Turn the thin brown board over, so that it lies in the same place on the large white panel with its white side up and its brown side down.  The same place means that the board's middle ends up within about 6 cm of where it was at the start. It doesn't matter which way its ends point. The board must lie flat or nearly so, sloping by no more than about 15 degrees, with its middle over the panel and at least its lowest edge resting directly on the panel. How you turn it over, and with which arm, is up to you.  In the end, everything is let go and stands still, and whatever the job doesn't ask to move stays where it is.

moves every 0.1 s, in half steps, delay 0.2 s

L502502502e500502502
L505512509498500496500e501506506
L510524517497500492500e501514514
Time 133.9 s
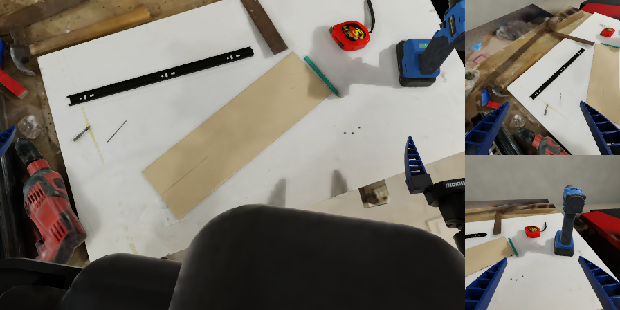C578 R593666294487528595599499513102e564650172 L408639296540558571587500451102e399633195

L517534528495498489500e502520522
L527544535493498485500e503528530
L538554542492500483500e507532537
L548564547488502483500e508534545
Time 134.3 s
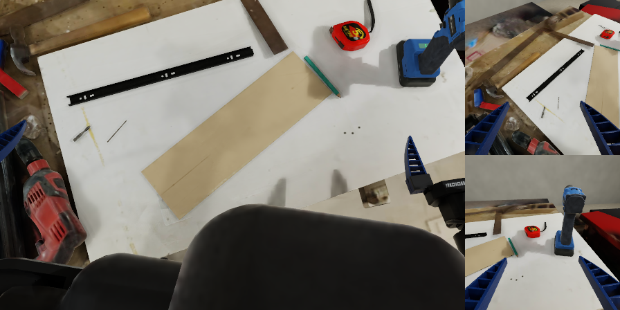C578 R593666294487528595599499513102e564650172 L411645301543557569587492452102e399636199

L564570550488504483500e509536551
L577574554486506483500e513538555
L591578553483508484500e516538560
L604578550485510489500e520536564
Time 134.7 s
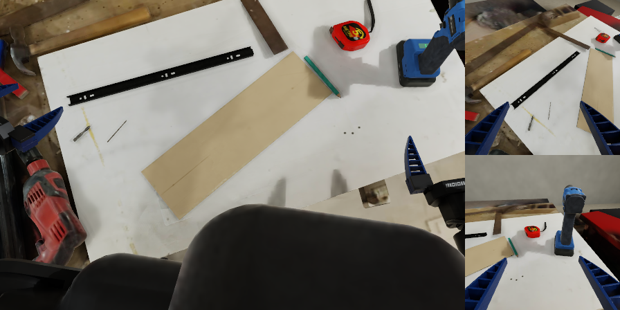C578 R593666294487528595599499513102e564650172 L422660310551558563585477453102e401643208

L618578545485512491500e524534565
L627576540482514494500e526530569
L634572533484518498500e527526573
L638566523488520501500e529522571
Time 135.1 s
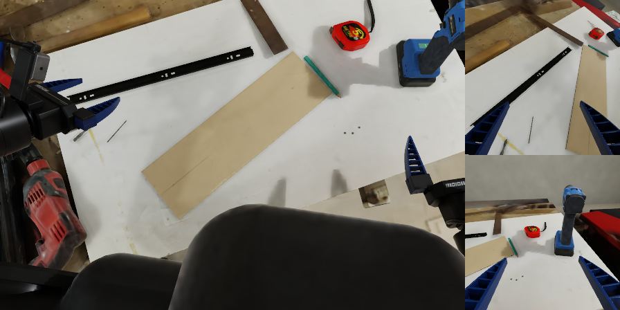C578 R593666294487528595599499513102e564650172 L444677320559562552580466451102e406649221

L637564515489520505500e532518567
L634558507491522509500e532514567
L629552500495522512500e532510565
L617548493499522514500e533506559
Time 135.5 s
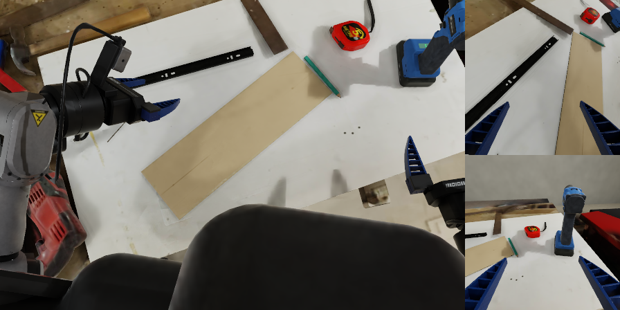C578 R593666294487528595599499513102e564650172 L471690323562569538574465443102e411653235

L606544488500522516500e531504555
L594538487502520516500e531500551
L582532488505520515500e528498545
L568528486505518513500e524498538
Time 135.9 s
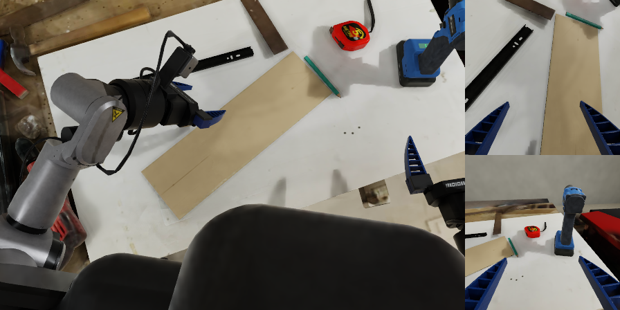C578 R593666294487528595599499513102e564650172 L492700322558576530569473433102e417654246

L553524489505514513500e521496532
L543518490505512511500e518496526
L531512493503508506500e512498519
L518506496502504504500e507498511
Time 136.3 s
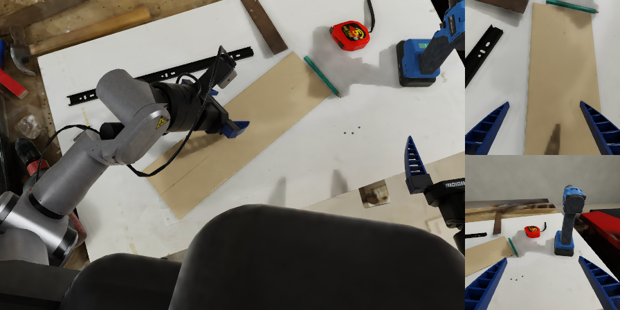C578 R593666294487528595599499513102e564650172 L503705319554580526564481425102e421654252

L508502499e504500504
L504500500
hold
hold
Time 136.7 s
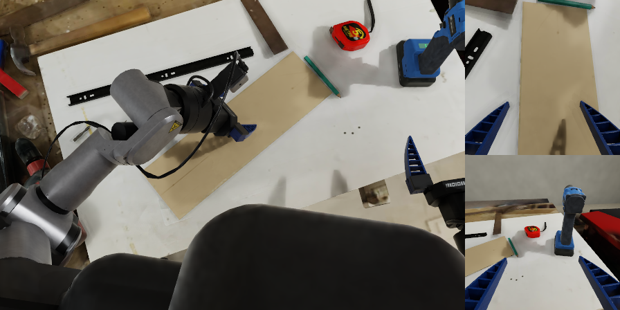C578 R593666294487528595599499513102e564650172 L505706319553581526563483424102e423654254

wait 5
L500504498
L500506500
L500508500
L500508500
L500508498
L498508498
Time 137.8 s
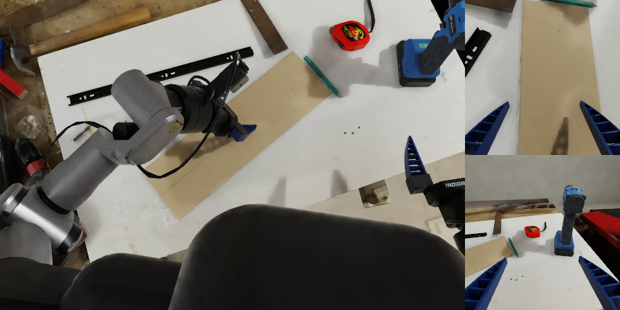C578 R593666294487528595599499513102e564650172 L505707319553581526563483424102e423654254

L498508500
L500508500
L500508498
L500508498
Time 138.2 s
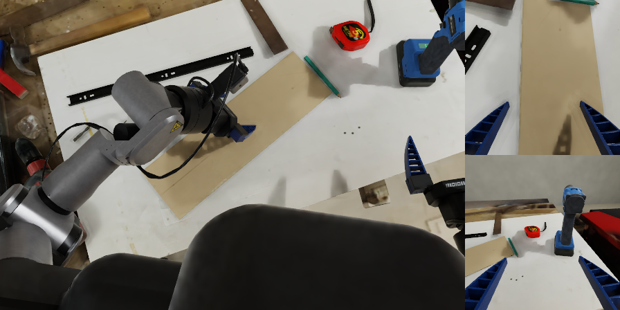C578 R593666294487528595599499513102e564650172 L505708319553581526563483424102e423654254

L498510498
L498508498
L496508496
L496508496
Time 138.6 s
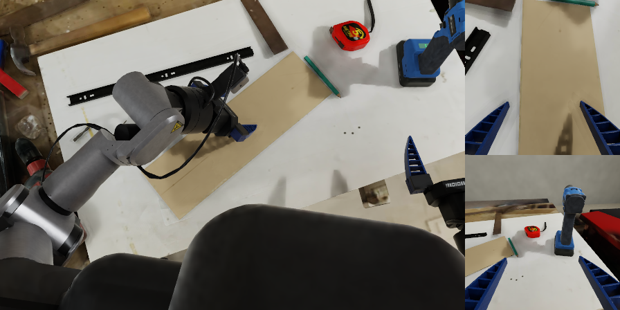C578 R593666294487528595599499513102e564650172 L505709320554580527562484424102e423654254

L496508496
L496508496
L496508496
L496508496
L496508496
L496508496
L496508496
L496508496
L496508496
L496508496
L503502486
L510498479
L510498481
L509500485
L512500481
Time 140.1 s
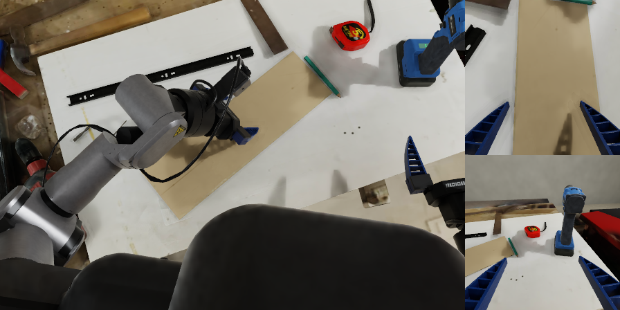C578 R593666294487528595599499513102e564650172 L507708317553581526563483424102e424655253

L517500473
L517502473
L517502473
L517502471
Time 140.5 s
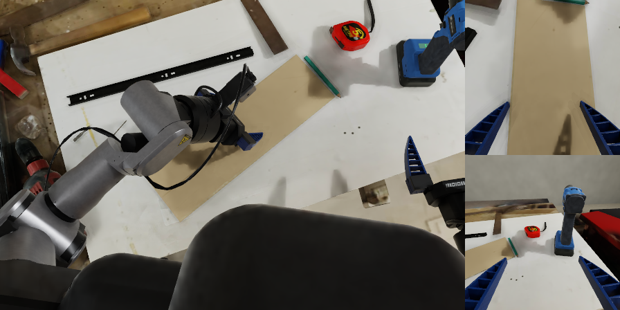C578 R593666294487528595599499513102e564650172 L509708314553581527563484424102e425656251

L517502469
L517502471
L517502471
L517502471
